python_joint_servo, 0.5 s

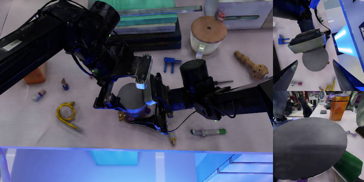R joints 27 119 53 27 -60 -36, 309 11 25, -4 94 -33, 100 5 0, 72. L joints -29 114 98 -63 25 70, 313 29 116, -12 -47 -87, -97 23 1, 86. Camera 6 3 682, 48 1 -88, 0 -100 -1
right.servo_j([0.471, 2.075, 0.923, 0.473, -1.053, -0.632])
right.gripper.move(0.072)
left.servo_j([-0.499, 1.983, 1.703, -1.103, 0.435, 1.225])
left.gripper.move(0.086)

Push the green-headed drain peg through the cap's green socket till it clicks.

right.servo_j([0.465, 2.071, 0.923, 0.464, -1.061, -0.639])
right.gripper.move(0.087)
left.servo_j([-0.493, 1.474, 1.027, -0.503, 0.336, 0.816])
left.gripper.move(0.080)
